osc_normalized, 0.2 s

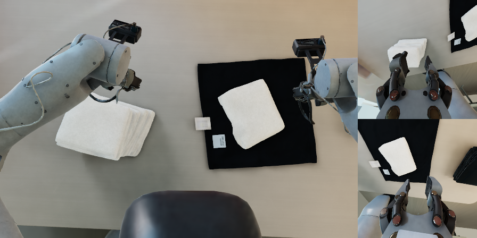R 452 -299 185, 9 5 -99, 13 -99 -4, 41. L 451 150 226, 8 -7 -99, -26 -97 4, 41. Camera 189 7 1271, 17 1 -99, 5 -100 0

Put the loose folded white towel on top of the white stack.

[0.003, -0.039, -0.020, -0.016, 0.129, -0.001, 0.33, -0.021, -0.168, -0.017, 0.029, 0.139, 0.029, 0.34]
